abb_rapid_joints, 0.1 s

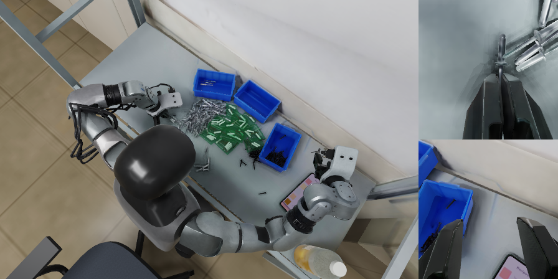R joints -64 -57 -9 6 -13 75 87, 367 -251 197, 67 39 -63, 49 -87 -2, 37. L joints -19 96 -11 -28 -88 65 -1, 201 228 12, 22 -16 -96, -56 -83 1, 2. Camera 30 -128 881, 23 20 -95, 67 -74 0
T_ROB_R: MoveAbsJ [-63.9,-56.6,-8.5,6.3,-12.7,74.9,87.1], vmax, fine, tool0;
T_ROB_R: g_MoveTo 37.3;
T_ROB_L: MoveAbsJ [-18.5,96.1,-11.0,-27.5,-87.7,65.0,-1.5], vmax, fine, tool0;
T_ROB_L: g_MoveTo 1.5;

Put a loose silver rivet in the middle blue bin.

T_ROB_R: MoveAbsJ [-58.7,-57.2,-6.7,-0.7,-8.5,71.6,88.3], vmax, fine, tool0;
T_ROB_R: g_MoveTo 14.7;
T_ROB_L: MoveAbsJ [-17.9,98.6,-9.6,-28.2,-89.5,65.5,-2.3], vmax, fine, tool0;
T_ROB_L: g_MoveTo 0.0;
